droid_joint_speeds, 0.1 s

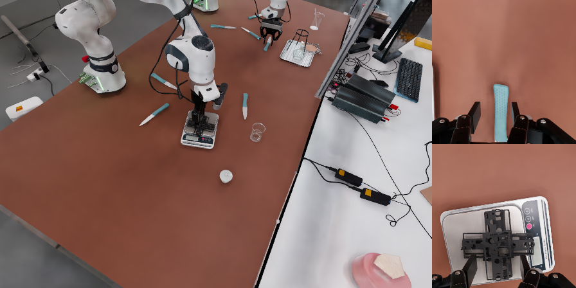R joints 0 17 -4 -129 3 146 -18, 538 -559 94, 0 1 -100, 20 -98 -1, 60. L joints -7 34 -19 -111 20 143 45, 570 275 47, 3 1 -100, -99 -12 -3, 45. Camera 866 -1163 848, -21 55 -81, 88 46 8

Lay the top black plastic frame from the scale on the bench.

[0.02, 0.24, 0.04, 0.25, 0.00, -0.01, -0.03, 0.34, -0.05, 0.09, 0.05, -0.01, 0.05, 0.10, -0.05, 0.49]
